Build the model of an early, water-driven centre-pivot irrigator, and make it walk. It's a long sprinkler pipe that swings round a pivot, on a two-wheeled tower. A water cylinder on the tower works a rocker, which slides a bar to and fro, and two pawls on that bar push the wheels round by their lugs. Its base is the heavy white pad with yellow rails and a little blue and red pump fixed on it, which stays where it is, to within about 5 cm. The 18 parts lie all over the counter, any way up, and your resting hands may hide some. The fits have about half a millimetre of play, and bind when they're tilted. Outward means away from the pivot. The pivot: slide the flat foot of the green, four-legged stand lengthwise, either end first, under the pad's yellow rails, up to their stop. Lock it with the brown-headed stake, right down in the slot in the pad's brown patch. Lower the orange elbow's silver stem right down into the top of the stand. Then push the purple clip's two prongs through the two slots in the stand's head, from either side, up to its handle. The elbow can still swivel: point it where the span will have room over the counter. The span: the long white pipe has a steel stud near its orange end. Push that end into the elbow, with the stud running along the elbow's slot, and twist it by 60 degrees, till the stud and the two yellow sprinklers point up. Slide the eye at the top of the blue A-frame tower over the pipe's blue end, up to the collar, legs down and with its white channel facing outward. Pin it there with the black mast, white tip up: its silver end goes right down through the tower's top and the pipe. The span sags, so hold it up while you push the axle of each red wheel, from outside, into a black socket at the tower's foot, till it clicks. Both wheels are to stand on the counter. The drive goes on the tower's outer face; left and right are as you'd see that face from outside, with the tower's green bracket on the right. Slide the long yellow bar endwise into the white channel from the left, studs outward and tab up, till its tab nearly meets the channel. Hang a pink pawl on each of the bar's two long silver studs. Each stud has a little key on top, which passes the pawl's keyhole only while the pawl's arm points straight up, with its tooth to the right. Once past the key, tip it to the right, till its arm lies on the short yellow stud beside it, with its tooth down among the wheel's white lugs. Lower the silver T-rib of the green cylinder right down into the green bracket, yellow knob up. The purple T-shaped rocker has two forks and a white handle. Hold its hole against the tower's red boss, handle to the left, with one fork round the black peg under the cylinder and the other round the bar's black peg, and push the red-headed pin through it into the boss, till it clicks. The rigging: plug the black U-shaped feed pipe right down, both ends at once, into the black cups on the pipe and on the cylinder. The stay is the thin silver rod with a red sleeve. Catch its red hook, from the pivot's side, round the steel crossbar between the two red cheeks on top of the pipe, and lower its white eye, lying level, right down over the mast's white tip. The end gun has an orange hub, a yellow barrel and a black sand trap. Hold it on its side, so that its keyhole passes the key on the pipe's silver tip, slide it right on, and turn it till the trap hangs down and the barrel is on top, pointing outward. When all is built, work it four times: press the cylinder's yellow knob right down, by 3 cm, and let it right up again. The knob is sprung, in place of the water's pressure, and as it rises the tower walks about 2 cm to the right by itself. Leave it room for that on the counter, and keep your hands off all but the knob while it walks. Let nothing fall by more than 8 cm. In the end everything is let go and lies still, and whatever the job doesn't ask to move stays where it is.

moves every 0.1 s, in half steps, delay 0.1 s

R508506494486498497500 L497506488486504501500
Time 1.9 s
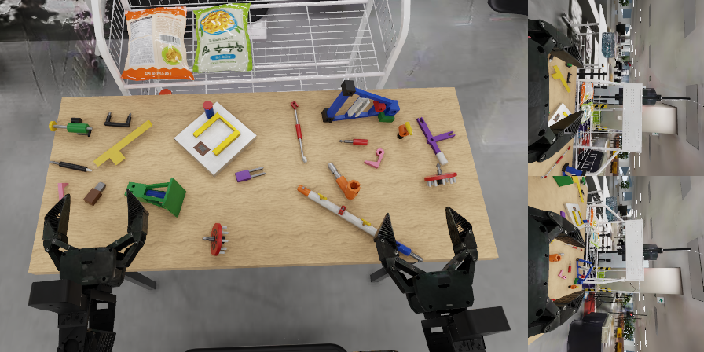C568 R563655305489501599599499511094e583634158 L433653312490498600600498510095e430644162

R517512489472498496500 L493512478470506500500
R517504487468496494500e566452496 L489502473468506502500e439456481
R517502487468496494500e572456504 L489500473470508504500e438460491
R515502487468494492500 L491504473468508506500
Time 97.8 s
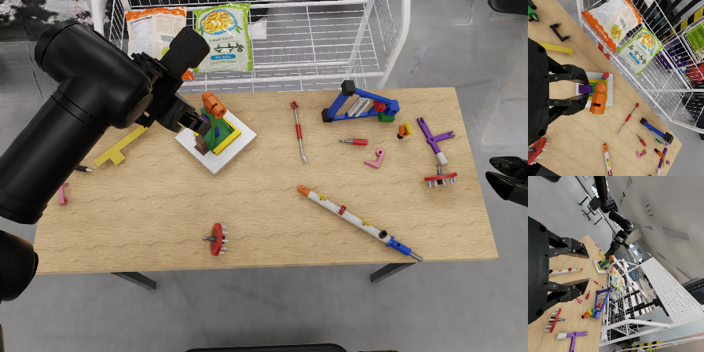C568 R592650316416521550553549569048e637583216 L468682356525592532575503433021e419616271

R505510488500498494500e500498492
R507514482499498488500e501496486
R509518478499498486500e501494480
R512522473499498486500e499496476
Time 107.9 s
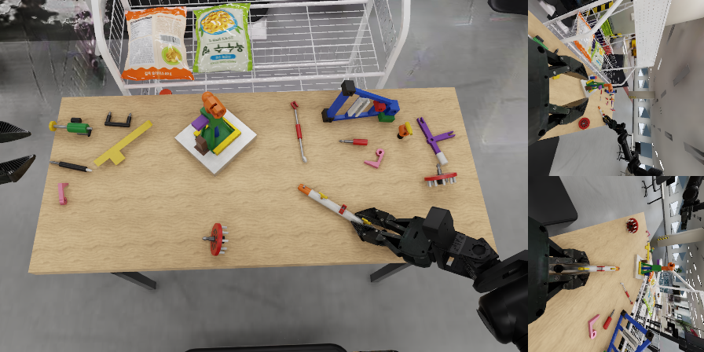C568 R550710312428551546553499585016e616639206 L403652326590521538539501408044e383615230

R496504496500500500485
R496494496
R496486496
R498470498
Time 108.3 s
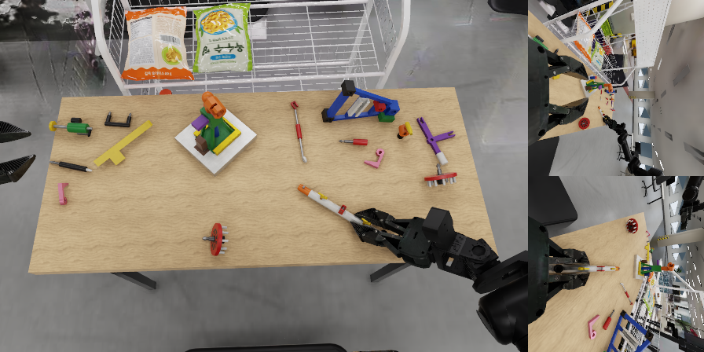C568 R550709311428551546553499584016e616638206 L403652326590521538539501408044e383615230

R498462498
R498476498
R498494498
hold
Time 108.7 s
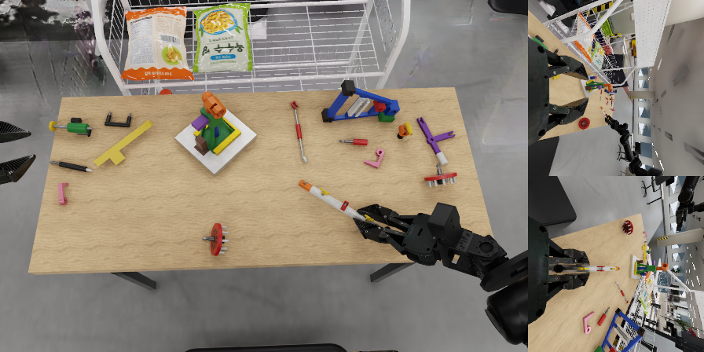C568 R550704312428551547553498585016e619635205 L403652326590521538539501408044e383615230

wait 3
R498466498498510494490
R498432500499518490490
R481408515503520484490
R472414527503524480490
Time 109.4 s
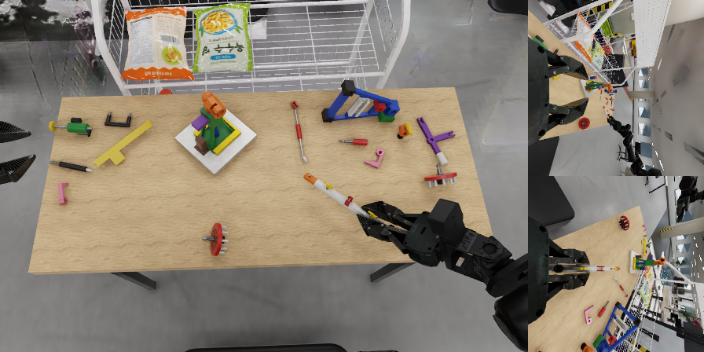C568 R551698312434555551560497580016e622631203 L403652326590521538539501408044e383615230

R448414531511518475490
R436420538518512471490
R424422532520504473490
R424422532522502473490
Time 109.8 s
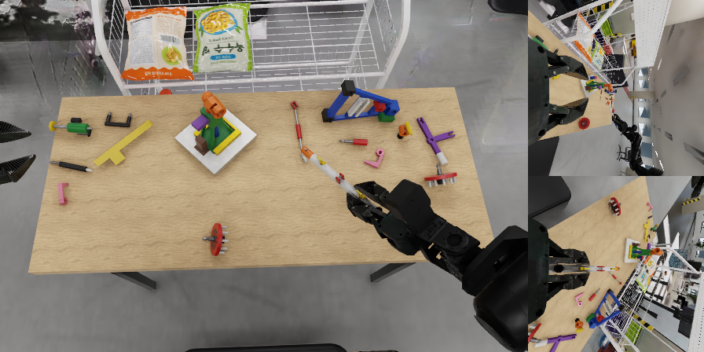C568 R545684318456563564570480568016e620634210 L403652326590521538539501408044e383615230

R426422532524500473490
R424424530526498473490
R426426528528498473490
R425428522528498473490
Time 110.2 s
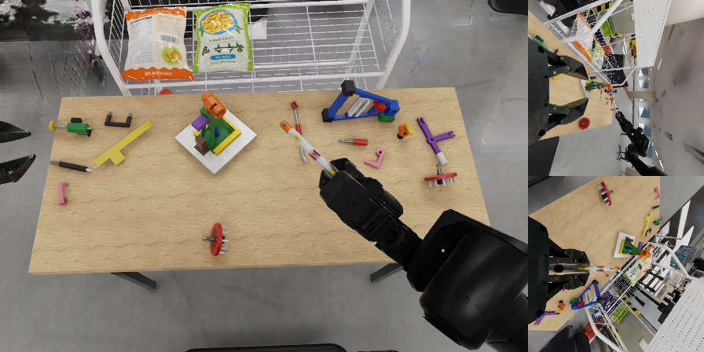C568 R530668325472559576564453561016e606644233 L403652326590521538539501408044e383615230

R419436512529496476490
R423438514534498474490e451442631
R433468486536496474490e455468586
R444498461538496474490e462494540
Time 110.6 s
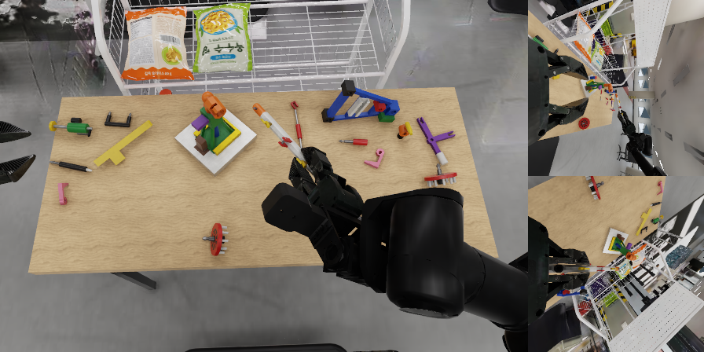C568 R518660327477551583557437554016e598641251 L403652326590521538539501408044e383615230

R461524454523494481490
R470540468517494485490
R477536487521498487490
R475542483515496489490
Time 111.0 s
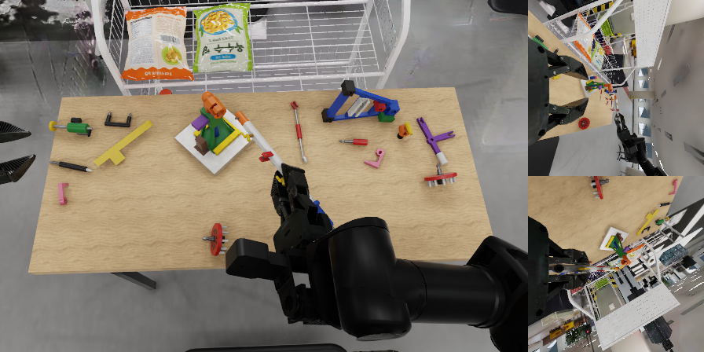C568 R509662320482533593544418538016e592641256 L403652326590521538539501408044e383615230

R484526491510498493490
R486514505506498494490
R485504517506500496490
R489500519506500498490
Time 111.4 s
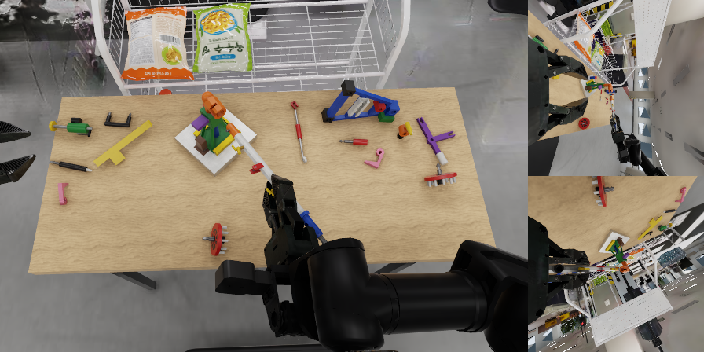C568 R505668319482528594539414533016e589642257 L403652326590521538539501408044e383615230

R489502515
R491500516504500498490
R491500514
R491502514504500498490
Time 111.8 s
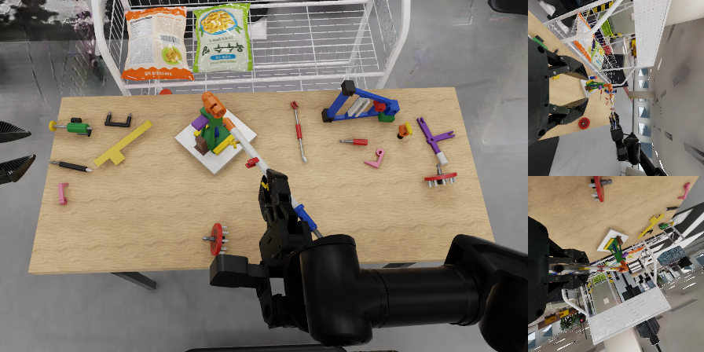C568 R503669322482526595538413531016e587641259 L403652326590521538539501408044e383615230

R491500512
R494498508
R498496504
R498494502
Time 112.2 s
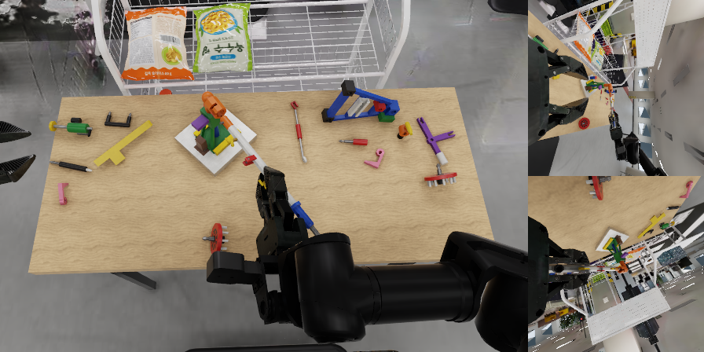C568 R502669323482526595537412531016e586640260 L403652326590521538539501408044e383615230

R498496502
R498496502
R500496502
R500496502
R498496502
R498496502
R500496502
R500496502
R500496502
R500496502
R500496502
R500496502
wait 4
R500498504500498502490
R500498508498496504490
R498498508
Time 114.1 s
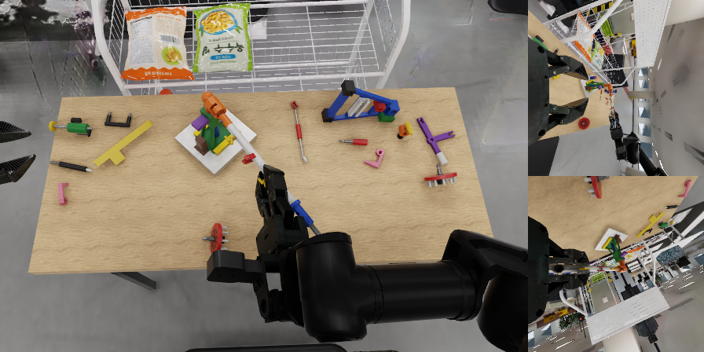C568 R502669324481525595538413531016e587640261 L403652326590521538539501408044e383615230

R496498506
R494502504
R496502506
R494502506
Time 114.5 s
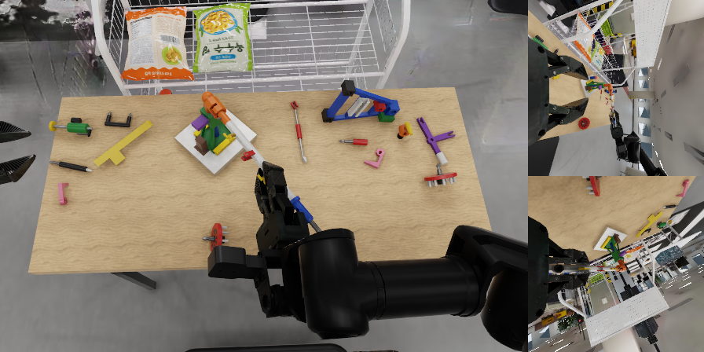C568 R502668325480525595538413531016e587638262 L403652326590521538539501408044e383615230

R494502506
R494502506
R496502508
R494500508
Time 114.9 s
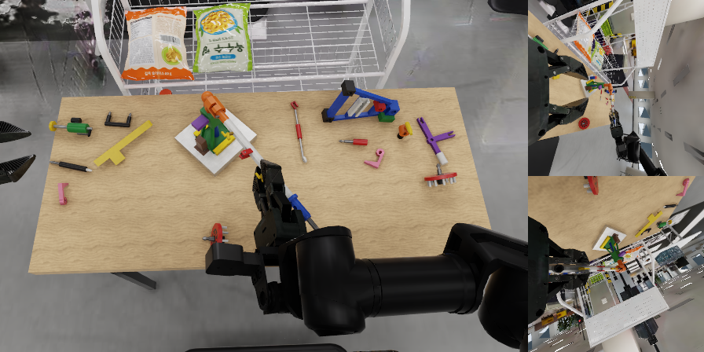C568 R501668326480525595538413531016e586638262 L403652326590521538539501408044e383615230

R494500508
R491500510
R491500512
R491500512
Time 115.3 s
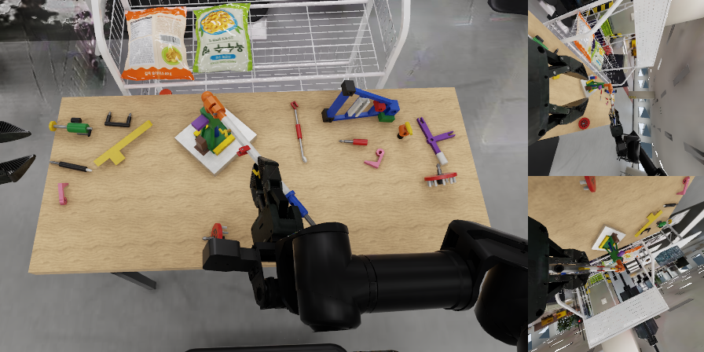C568 R500668328480526595538413531016e585638263 L403652326590521538539501408044e383615230

R491502512
R491502510
R494500508
R496500506
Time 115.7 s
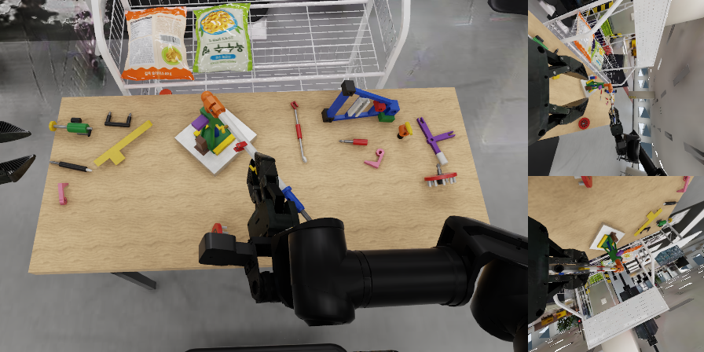C568 R498668330480525595538413531016e584637265 L403652326590521538539501408044e383615230

R494500506
R500500500
R500500500
hold
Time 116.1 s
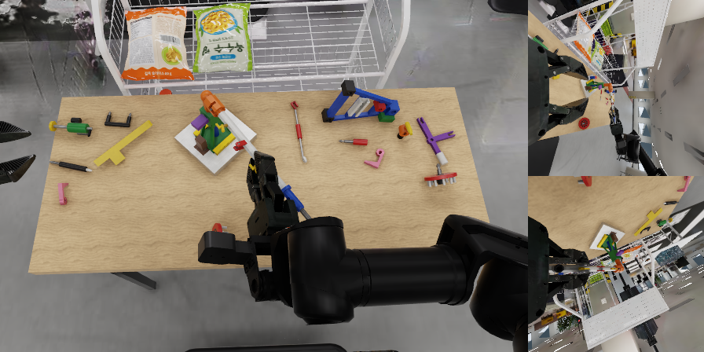C568 R498668331480525595538413531016e584637265 L403652326590521538539501408044e383615230

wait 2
R498500504
R496500506
R496500506
R496500506
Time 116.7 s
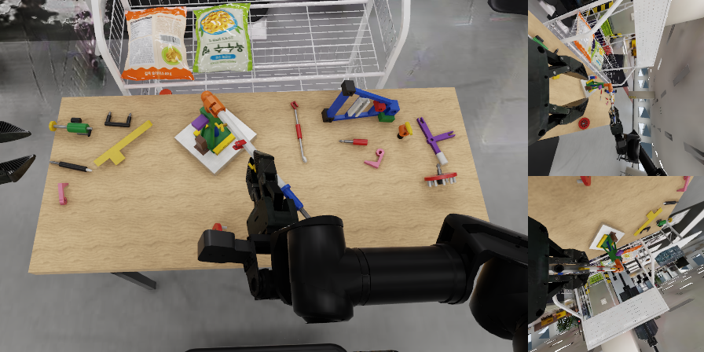C568 R497668331480526595538413531016e584637265 L403652326590521538539501408044e383615230

R498500504
R500500500
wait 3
R498500500491500512490
R498500498481502525490
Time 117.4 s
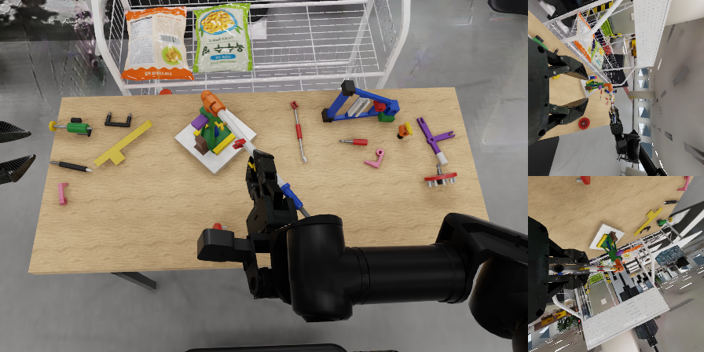C568 R497668331480526594539414532016e584637265 L403652326590521538539501408044e383615230

R498500498478504529490
R498500498478502529490
R498500498478502529490
R498500498478502529490
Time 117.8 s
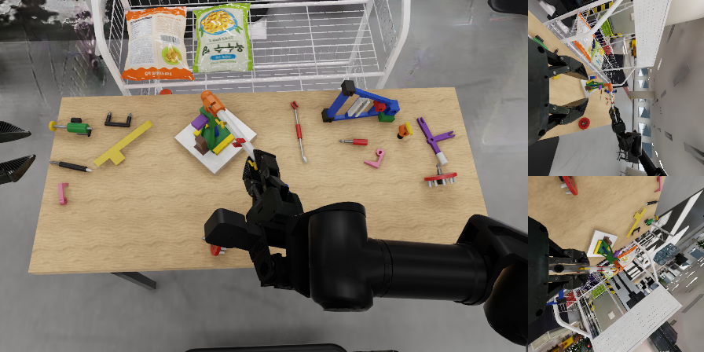C568 R497668331475536590556430544016e589636263 L403652326590521538539501408044e383615230

R498500496478502529490
R498500496478502529490
R498502498480504529490
R498502498480504529490
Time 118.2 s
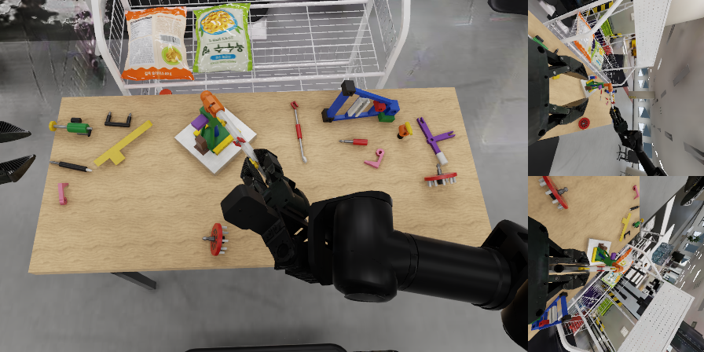C568 R496668330467544584569451553016e595636259 L403652326590521538539501408044e383615230

R498502498478502529490
R498500498478502529490
R498502498478502529490
R498502498480502529490
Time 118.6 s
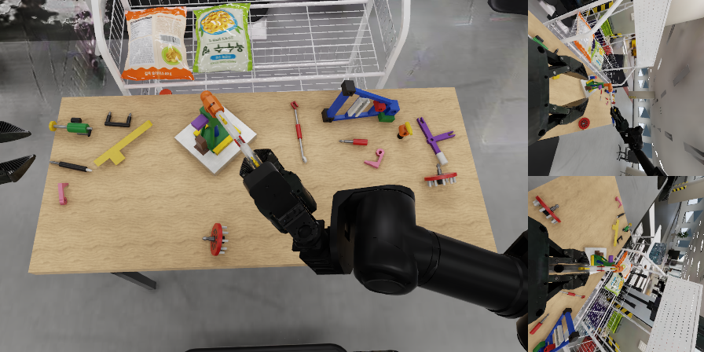C568 R495668330459548577578475557016e600637255 L403652326590521538539501408044e383615230

R498502498480504529490
R498502498478504529490
R500502500487502517490
hold
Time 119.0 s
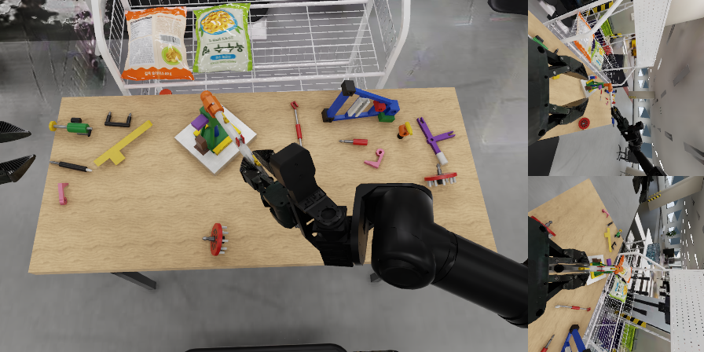C568 R494668329451550572582498558016e603637251 L403652326590521538539501408044e383615230

hold
hold
hold
R500502498500500500523
R500502498500500500523
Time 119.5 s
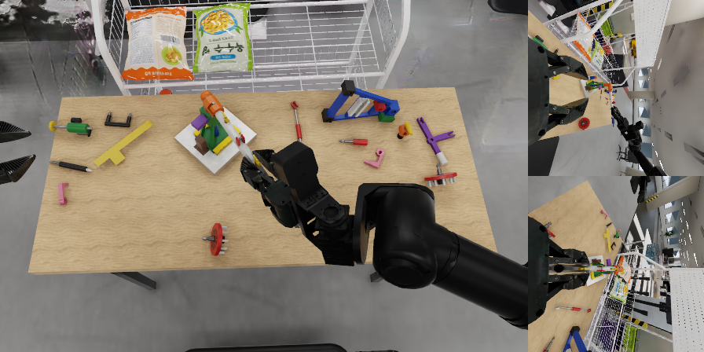C568 R494668330450549571582501557017e604637250 L403652326590521538539501408044e383615230

R500502498500500500519
R500504498500500500508
R500504498
R500504498
